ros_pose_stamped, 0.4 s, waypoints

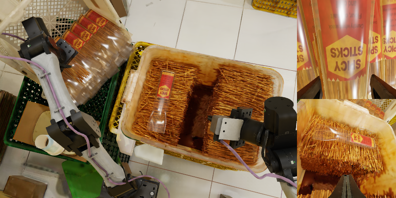R 260 6 304, 20 84 -51, 92 2 39, 0. L 379 532 190, 24 16 -96, 86 -49 14, 53. Camera 114 68 1038, 21 16 -96, 24 -97 -11
right_pose: {position: {x: 0.2597, y: 0.0063, z: 0.3036}, orientation: {x: -0.535, y: -0.683, z: -0.451, w: 0.208}}
right_gripper: {position: 0.0000}
left_pose: {position: {x: 0.3791, y: 0.5321, z: 0.1897}, orientation: {x: -0.850, y: -0.506, z: -0.145, w: 0.006}}
left_gripper: {position: 0.0531}

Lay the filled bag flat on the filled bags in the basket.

right_pose: {position: {x: 0.2596, y: 0.0063, z: 0.3037}, orientation: {x: -0.535, y: -0.683, z: -0.452, w: 0.208}}
left_pose: {position: {x: 0.3787, y: 0.5325, z: 0.1897}, orientation: {x: -0.850, y: -0.506, z: -0.145, w: 0.006}}
left_gripper: {position: 0.0758}
